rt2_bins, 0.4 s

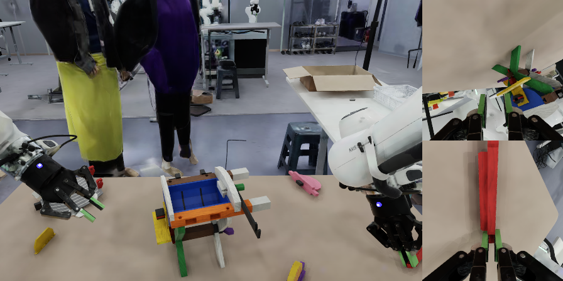R 427 -438 23, -38 -35 -85, -63 -58 52, 11. L 460 254 126, -15 -76 -63, 81 -46 36, 26. Camera -90 -28 567, 90 3 -44, 3 -100 -2

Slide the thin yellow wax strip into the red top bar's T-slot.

0 128 128 128 128 128 128 255 134 155 124 159 106 85 178
